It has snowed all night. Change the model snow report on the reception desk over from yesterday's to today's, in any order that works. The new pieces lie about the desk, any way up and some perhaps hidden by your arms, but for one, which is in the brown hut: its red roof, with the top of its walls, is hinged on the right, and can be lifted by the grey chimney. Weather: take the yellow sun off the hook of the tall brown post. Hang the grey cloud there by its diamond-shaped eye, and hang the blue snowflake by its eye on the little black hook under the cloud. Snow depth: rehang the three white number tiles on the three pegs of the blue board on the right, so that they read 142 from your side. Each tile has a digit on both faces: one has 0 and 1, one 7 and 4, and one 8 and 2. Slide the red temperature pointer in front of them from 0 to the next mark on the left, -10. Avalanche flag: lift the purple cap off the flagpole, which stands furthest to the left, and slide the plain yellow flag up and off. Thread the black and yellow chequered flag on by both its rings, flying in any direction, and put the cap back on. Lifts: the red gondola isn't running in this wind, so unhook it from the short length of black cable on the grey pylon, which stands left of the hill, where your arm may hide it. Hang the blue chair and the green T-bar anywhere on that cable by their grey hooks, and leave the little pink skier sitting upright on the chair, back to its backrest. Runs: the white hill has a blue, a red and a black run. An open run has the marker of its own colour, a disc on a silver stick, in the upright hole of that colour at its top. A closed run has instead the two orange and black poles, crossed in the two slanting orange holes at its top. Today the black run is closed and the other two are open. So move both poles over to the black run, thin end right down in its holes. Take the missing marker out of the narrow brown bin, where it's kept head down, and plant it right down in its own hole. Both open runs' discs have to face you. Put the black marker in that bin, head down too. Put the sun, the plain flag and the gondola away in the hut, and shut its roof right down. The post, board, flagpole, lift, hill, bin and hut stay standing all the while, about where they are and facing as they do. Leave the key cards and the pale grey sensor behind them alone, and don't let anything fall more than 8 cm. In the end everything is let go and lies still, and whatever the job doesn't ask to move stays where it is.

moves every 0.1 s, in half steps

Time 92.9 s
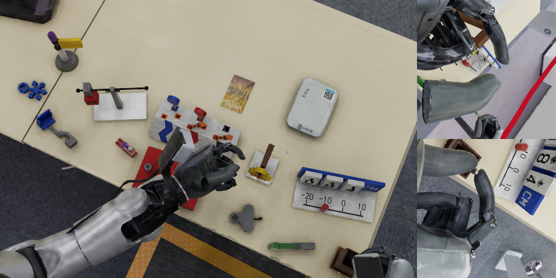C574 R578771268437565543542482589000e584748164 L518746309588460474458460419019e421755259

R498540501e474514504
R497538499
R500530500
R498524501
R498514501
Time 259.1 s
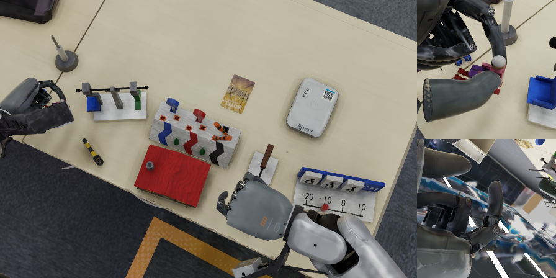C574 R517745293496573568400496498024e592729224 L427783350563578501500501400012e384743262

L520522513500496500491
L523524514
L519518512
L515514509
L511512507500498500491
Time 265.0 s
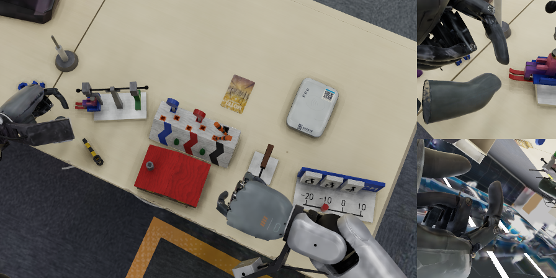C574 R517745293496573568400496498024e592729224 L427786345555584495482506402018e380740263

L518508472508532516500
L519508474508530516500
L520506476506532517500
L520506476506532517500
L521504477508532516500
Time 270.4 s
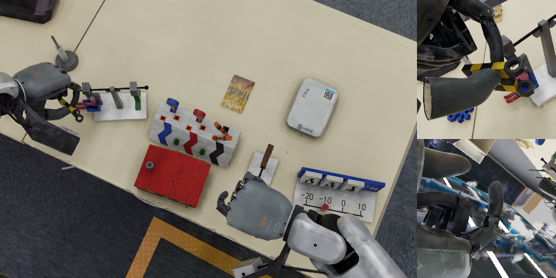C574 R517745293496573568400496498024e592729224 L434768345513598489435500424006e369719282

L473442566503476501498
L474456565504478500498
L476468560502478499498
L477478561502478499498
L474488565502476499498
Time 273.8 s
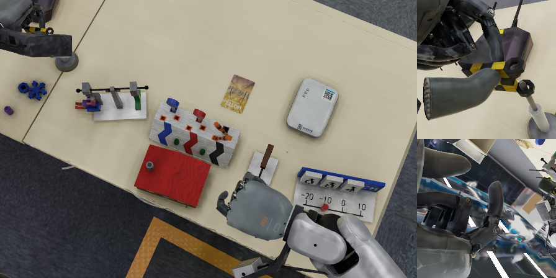C574 R517745293496573568400496498024e592729224 L417769386518598500484503401006e386724298

L500518500
L500516500
L500516500
L500516500
L502516499
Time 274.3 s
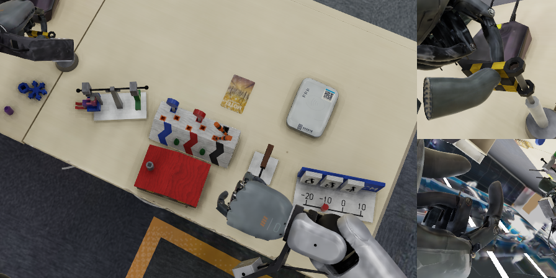C574 R517745293496573568400496498024e592729224 L417773386518598500484503401006e388725298

L500516500
L500516500
L500516500
L500514500
L500510500
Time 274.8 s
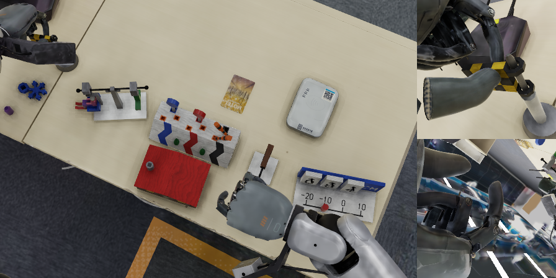C574 R517745293496573568400496498024e592729224 L417777386518598500484503401006e390726299

L501510502
L501512502
L500510500
L500504500
hold
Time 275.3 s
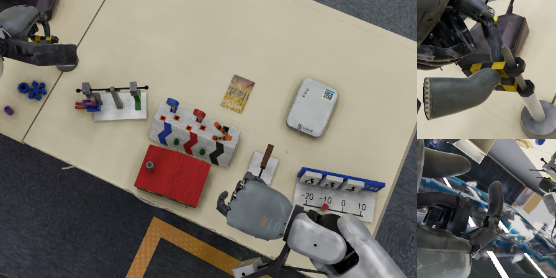C574 R517745293496573568400496498024e592729224 L417779386518598500484503401006e391726299

hold
hold
L500502500500500500514
L500502500500500500508
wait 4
L499498498500500500508
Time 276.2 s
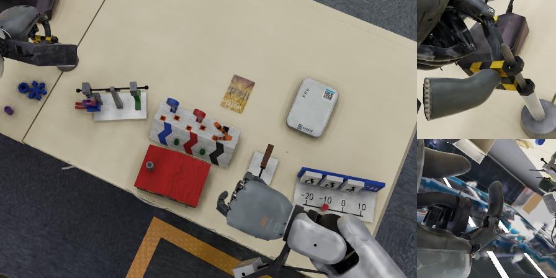C574 R517745293496573568400496498024e592729224 L417779386518598500484503401009e391726299

L500496496500500500508
L496480498500500500505
L490466499
L489458502
L491462501
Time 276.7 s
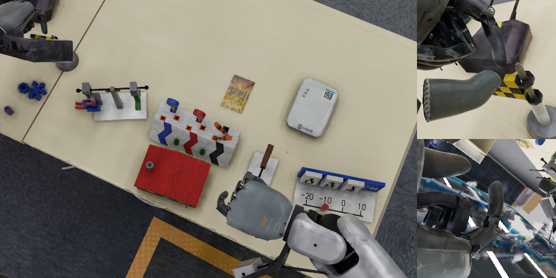C574 R517745293496573568400496498024e592729224 L416773386518598500484503401012e388725298

L494476501
L496492500
hold
hold
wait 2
L477496479501500513514
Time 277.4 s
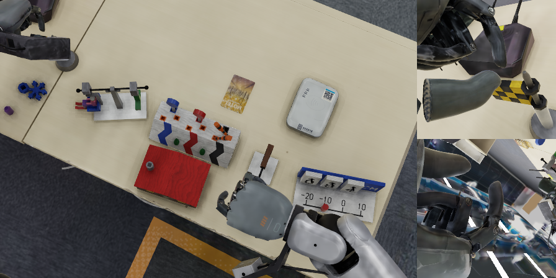C574 R517745293496573568400496498024e592729224 L415771385516599501484503401015e385724297

L457496456502500527514
L464500464501500521509
L468514463500502519500
L462524453502502522500
L463524455502502522500
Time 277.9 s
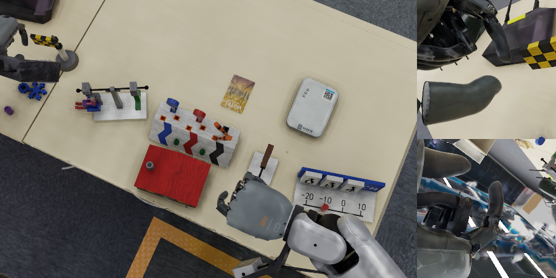C574 R517745293496573568400496498024e592729224 L405773375497600502483502401023e375722288

L468530452501504521500
L467532450502504522500
L467536447501504521500
L474540450502506518500
L475544452501506516500
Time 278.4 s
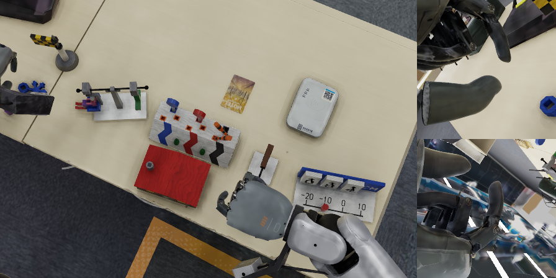C574 R517745293496573568400496498024e592729224 L398781363480598505479501402023e368720280

L479544454499504514500
L487528471499502510500
L493524476499504506500
L496526479500504504500
L495528477500502504500
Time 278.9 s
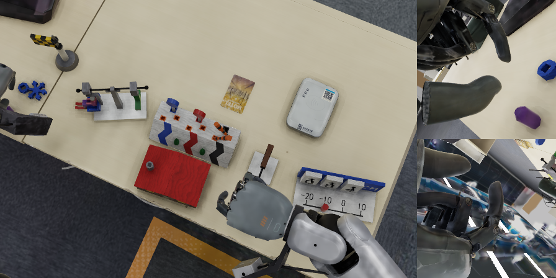C574 R517745293496573568400496498024e592729224 L395788356473596507476500403024e367720277

L494524483500502504500
L494520487
L497516488
L498514489499500503500
L496514490
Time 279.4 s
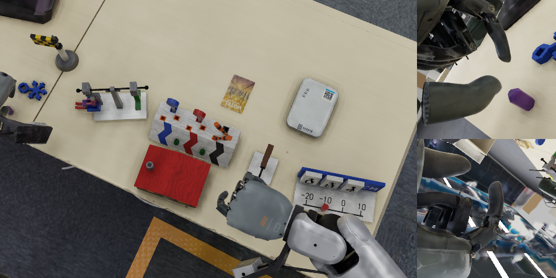C574 R517745293496573568400496498024e592729224 L394792354471595507476500403024e367721275

L496514490499502503500
L496514490
L499510491
L500506496
hold
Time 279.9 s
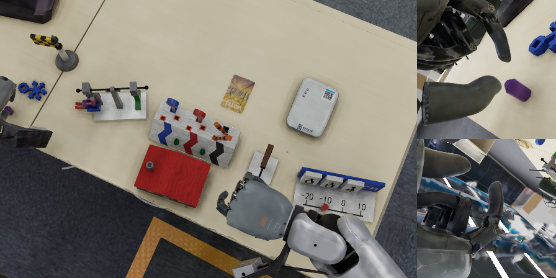C574 R517745293496573568400496498024e592729224 L393793352470595507475499403024e367722275

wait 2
L497512499
L494522499499500503500
L493526500
L494524501
L492524502
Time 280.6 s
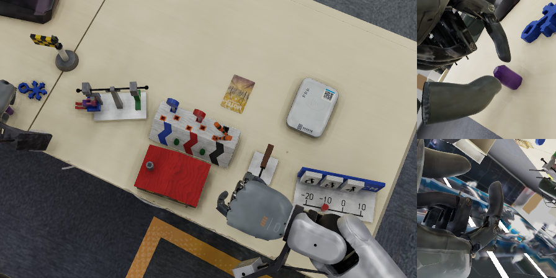C574 R517745293496573568400496498024e592729224 L392799352468595507475498403024e369725275

L492524502
L497516502500500500492
L500508504500500500492
L500502504500500500493
L500500504
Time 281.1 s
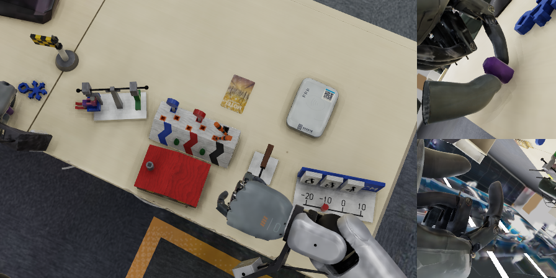C574 R517745293496573568400496498024e592729224 L391802353468595507475498403018e371727275

L501500502500500500490
L500502500500500500491
L500502500500500500495
L500502500500500500495
L502502499500500500495
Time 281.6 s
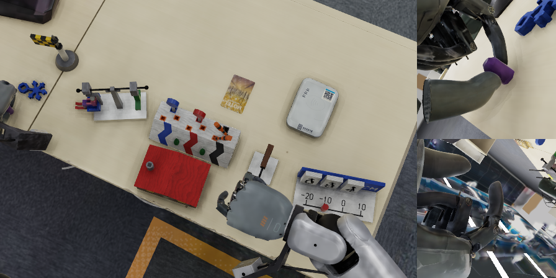C574 R517745293496573568400496498024e592729224 L391802353468595507475499403014e371727276

L501488497
L501474497
L498466501
L498466501
L498466501
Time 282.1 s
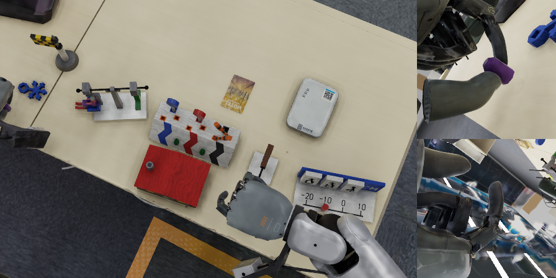C574 R517745293496573568400496498024e592729224 L391795353469595507475499403014e368723275

L498466501
L498480501
L497494499
L499498498
hold
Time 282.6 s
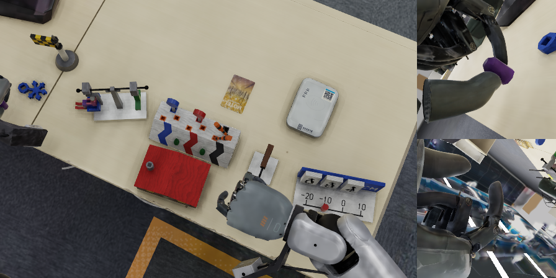C574 R517745293496573568400496498024e592729224 L391792353468595507475499403014e366720275

hold
hold
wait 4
L520464521500496500490
L539430540500492500490
L548408555504494500490
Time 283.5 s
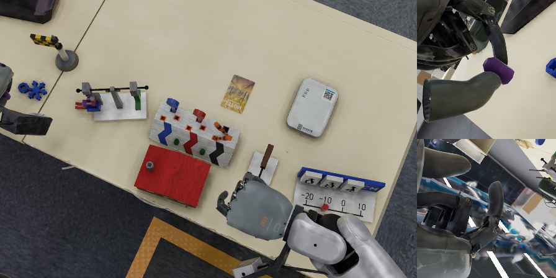C574 R517745293496573568400496498024e592729224 L395783358467594504479497402014e367719278

L550410554504492500490
L556416560504490500490
L560424564504490500490
L563452560502490499490e562544544
L559474558502490499490e573550542
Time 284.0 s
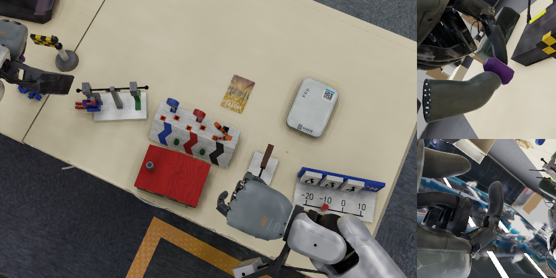C574 R517745293496573568400496498024e592729224 L408767372465594503488498401014e376722288

L553486552502490496490
L533488534503494498490
L527498525502496499490
L525506525500496500490e550528516
L526508524500496500490e555530513
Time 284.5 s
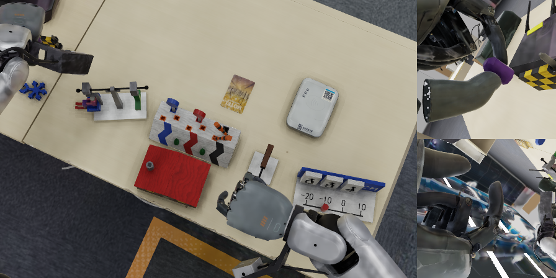C574 R517745293496573568400496498024e592729224 L416766380465594502493500400014e388729295

L524506520
L518502517500496500490
L515502512
L515504509e533516503
L511504510500498500490e536518501
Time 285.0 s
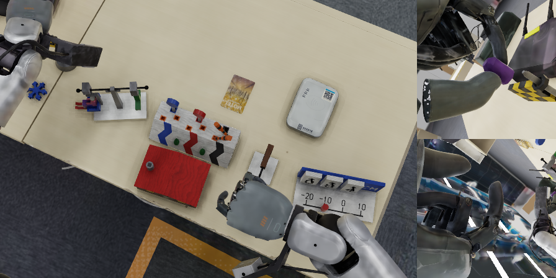C574 R517745293496573568400496498024e592729224 L419767383464593501496500400014e395731297

L515504509
L512502512
L510502508500498500490
L507502503e518510498
Le514510496
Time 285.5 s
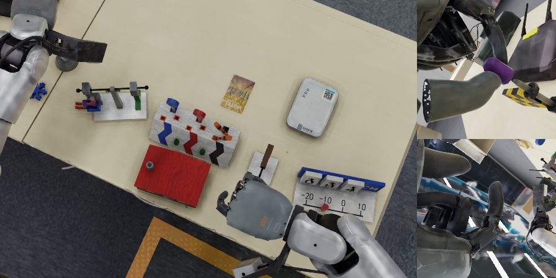C574 R517745293496573568400496498024e592729224 L421767385465594501498500400014e400733298

L504502500
hold
hold
L502502499502500499490
L499500498505500497490
L499506498
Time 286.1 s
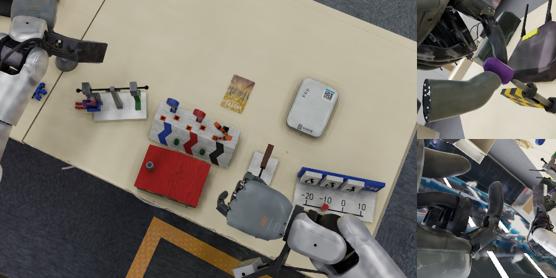C574 R517745293496573568400496498024e592729224 L421768385466594502498502400014e400734297

L499514498
L500516500e517512494
L502516499e522514494
L503514498
L500512500
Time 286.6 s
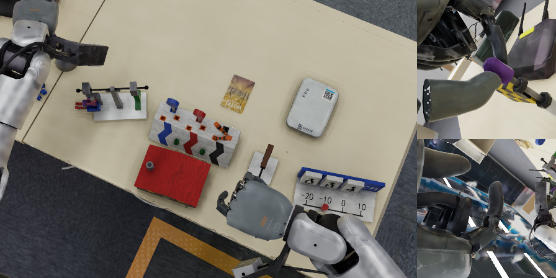C574 R517745293496573568400496498024e592729224 L421771385466594503498502400014e403736295

L500514500
L502512499
L502508499
hold
hold
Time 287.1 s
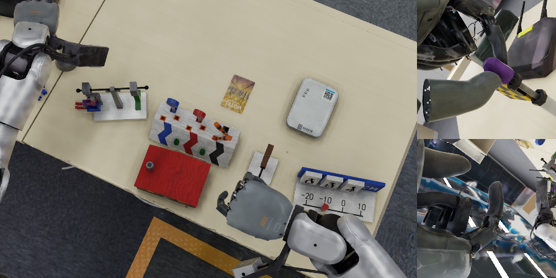C574 R517745293496573568400496498025e592729224 L421772385467594503498502400014e403736295

hold
L502502499498500501514
L502502499498500501507
hold
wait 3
L499498498500500500507
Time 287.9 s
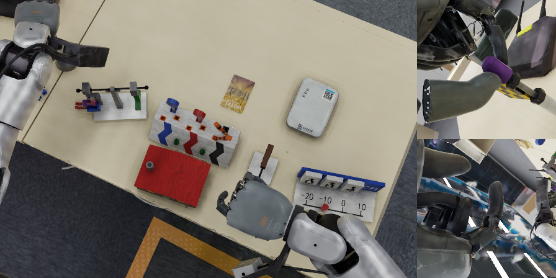C574 R517745293496573568400496498025e592729224 L421773385466594502498501400016e403736295

L501498497500500500507
L506482499502500499505
L511466498
L513458502
L515458502e522504505
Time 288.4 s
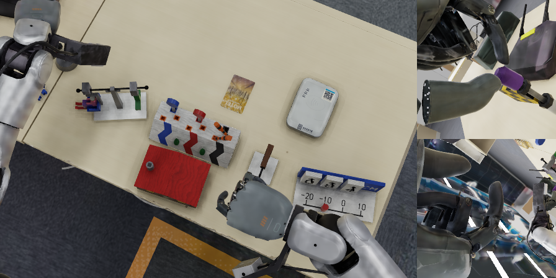C574 R517745293496573568400496498025e592729223 L423767384465594502498501400019e404736296

L509474504e520504502
L507490503
L499494503
L499494503
L499496503
L498496501
L498496501
L498496501
L499496503
L499496503
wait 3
R515510505494514506500
R527520509487526513500
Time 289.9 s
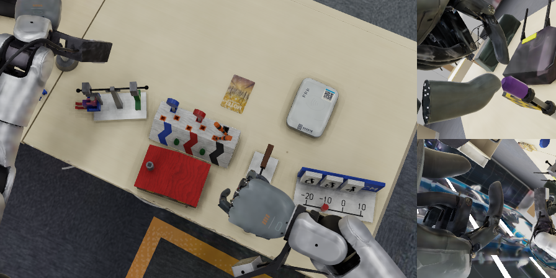C574 R519746294498574567400493505025e593730222 L424765384466594502498502400019e406737296

R533528508483530515500
R533530508483530515500
R533528508483528515500
R533528508483528515500
R533530508483530515500
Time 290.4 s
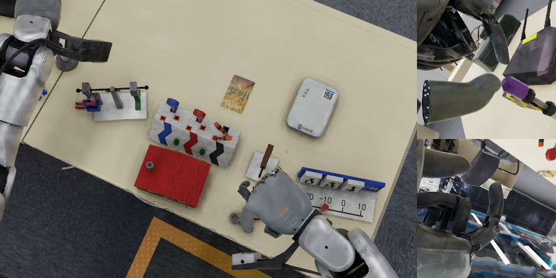C574 R528752297504583556407482532025e593735216 L424765384466594503498502400019e406737296

R533530508483530515500e489528471
R533530508483530515500
R529534505482530516500
R529532505482528516500
R530530507483528515500
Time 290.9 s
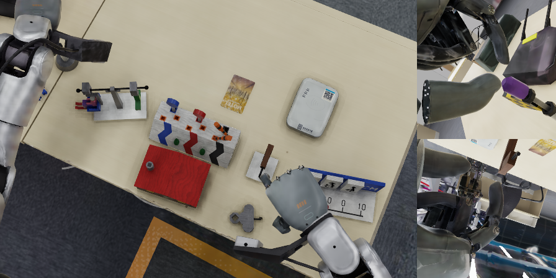C574 R537758300505591542422477559025e590740210 L424765384466594503498502400019e406737296

R531530509483530515500
R530528510483530515500
R529528508484528517500
R529528508484528517500
R529530508483530515500
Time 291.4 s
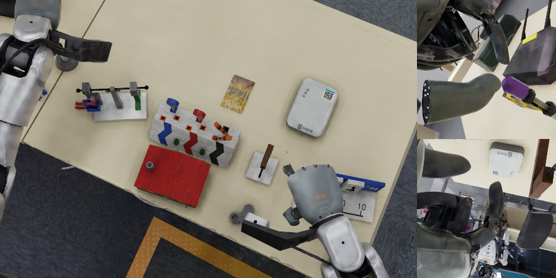C574 R546764303502596528445478581025e587744207 L424765384466594503498502400019e406737296

R527528509483528515500
R527528509483528515500
R527526509483530515500
R525526510484528517500
R525526510484528517500
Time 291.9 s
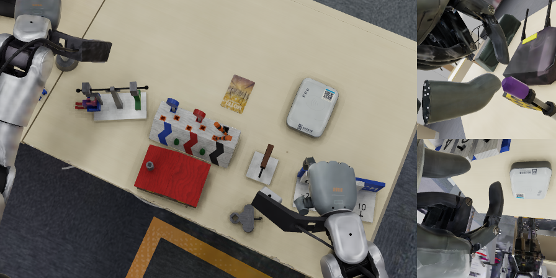C574 R554771306494599514472484595025e582747207 L424765384466594503498502400019e406737296

R524526509485526514500
R518522506488522512500
R515518505490518511500
R505510504494508506500e477510500
R505508504495508503500e477510500
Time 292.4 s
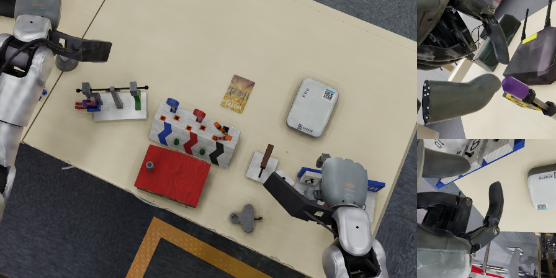C574 R560774308488599508489491599025e578748208 L424765384466594503498502400019e406737296

R501512502494508506500
R504510502494508506500
R507508503496508505500
R504508502496508505500
R506508501496508505500
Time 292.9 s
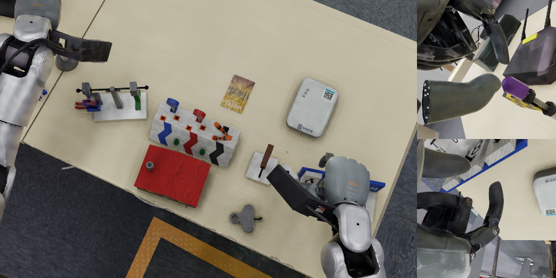C574 R561776308484599505496494600025e575749209 L424765384466594503498502400019e406737296

R506508501496506505500e478508502
R504506502497504502500e477508500
R490506499
R494502499
hold
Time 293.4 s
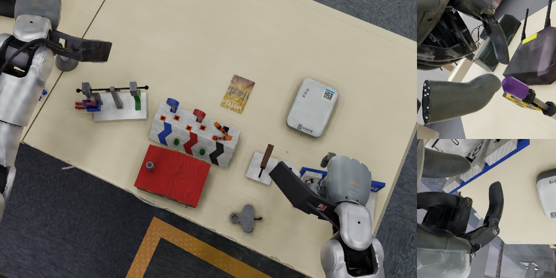C574 R562777308483598504499496600025e572750209 L424765384466594503498502400019e406737296

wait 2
R497512502
R495522503498498501500
R492526502
R495522503
R495514503
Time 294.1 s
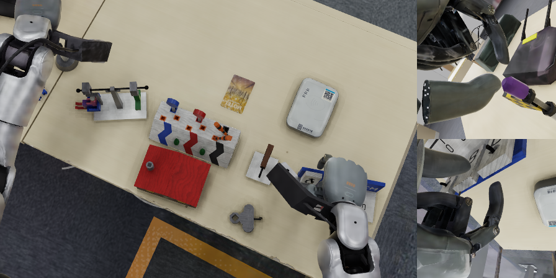C574 R561782309483598503498497600025e571750210 L424765384466594503498502400019e406737296

R497512502
R497512502
R497512502
R497510502e487504501
R497506502e486504499
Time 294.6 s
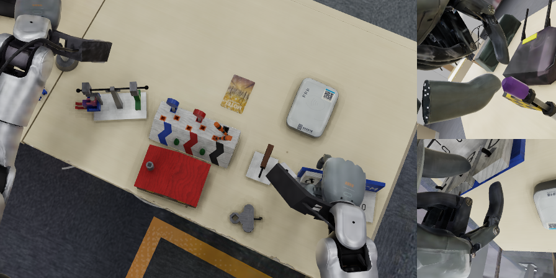C574 R561784309483598503498496600025e569750210 L424765384466594503498502400019e406737296

R495506503499500503488
R499504506501500502488
R501500506500500500495
R501498506500500500495
R501498506500500500495
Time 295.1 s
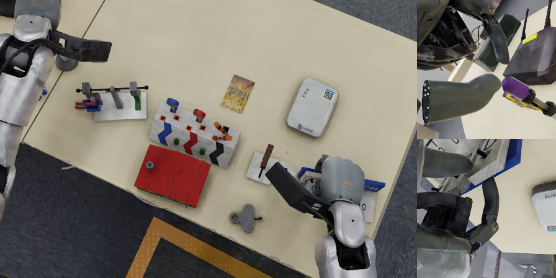C574 R561785310482598503498497600014e568750211 L424765384466594503498502400019e406737296

R502500503500500500488
R501498502500500500490
R500498500500500500495
R498500501
hold
